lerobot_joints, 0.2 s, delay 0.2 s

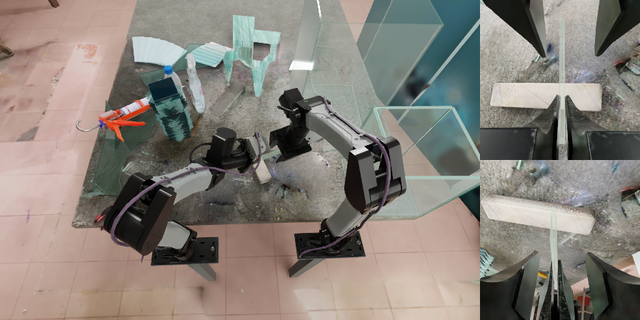R joints 19 92 71 -59 -4 88, 286 -81 120, 13 12 -98, -92 -35 -16, 53. L joints -31 78 32 16 29 28, 273 -17 107, 39 -81 -45, -92 -34 -18, 5. Camera -169 43 868, 50 0 -87, -4 -100 -2
{"right_j1.pos": 18.8, "right_j2.pos": 92.3, "right_j3.pos": 70.6, "right_j4.pos": -58.9, "right_j5.pos": -4.5, "right_j6.pos": 88.1, "right_grip.pos": 61, "left_j1.pos": -31.3, "left_j2.pos": 78.3, "left_j3.pos": 31.9, "left_j4.pos": 15.8, "left_j5.pos": 29.2, "left_j6.pos": 27.5, "left_grip.pos": 6}

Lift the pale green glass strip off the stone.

{"right_j1.pos": 19.1, "right_j2.pos": 93.8, "right_j3.pos": 68.7, "right_j4.pos": -54.6, "right_j5.pos": -3.7, "right_j6.pos": 88.5, "right_grip.pos": 62, "left_j1.pos": -31.3, "left_j2.pos": 78.3, "left_j3.pos": 31.9, "left_j4.pos": 15.8, "left_j5.pos": 29.2, "left_j6.pos": 27.5, "left_grip.pos": 0}
